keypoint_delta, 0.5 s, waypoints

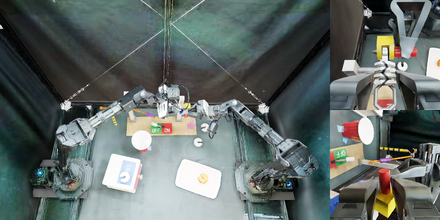R 113 955 460, -91 41 0, -41 -91 -1, 15. L 75 962 492, 75 66 2, 1 2 -100, 29. Camera 1242, 2 89 45, 100 -2 0

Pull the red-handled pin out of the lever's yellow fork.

R499499491496488499508515500 L500499501500501511500502486
